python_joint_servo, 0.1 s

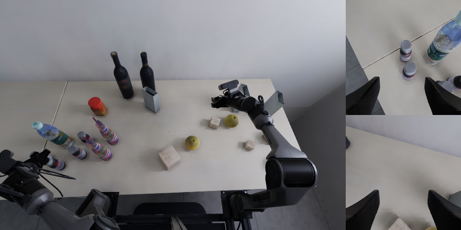R joints 0 97 -68 35 27 -47, 460 -244 206, 68 26 -69, 37 -93 1, 67. L joints 60 52 -41 0 45 2, 124 515 237, 34 55 -76, 85 -52 0, 64. Camera -3 9 861, 48 -3 -88, -1 -100 2
right.servo_j([0.004, 1.694, -1.192, 0.609, 0.464, -0.824])
right.gripper.move(0.067)
left.servo_j([1.045, 0.902, -0.723, -0.007, 0.784, 0.031])
left.gripper.move(0.064)

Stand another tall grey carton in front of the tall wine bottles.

right.servo_j([-0.177, 1.659, -1.186, 0.607, 0.472, -0.814])
right.gripper.move(0.068)
left.gripper.move(0.065)
